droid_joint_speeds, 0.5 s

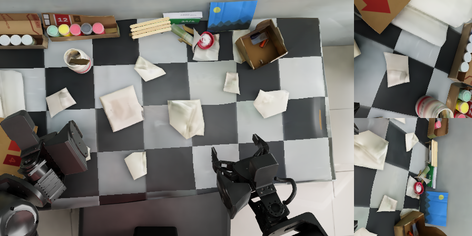R joints 61 -19 0 -140 -14 25 -4, 243 -214 143, 78 17 -61, 19 -98 -3, 105. L joints 27 1 8 -134 45 74 47, 308 247 92, 47 17 -87, 31 -95 -2, 105. Camera 301 -29 872, 1 -7 -100, -10 -99 7

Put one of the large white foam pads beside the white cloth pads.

[0.00, 0.00, 0.00, 0.00, 0.00, 0.00, 0.00, 0.00, -0.13, 0.01, 0.12, 0.42, 1.01, -0.27, 0.98, 0.00]
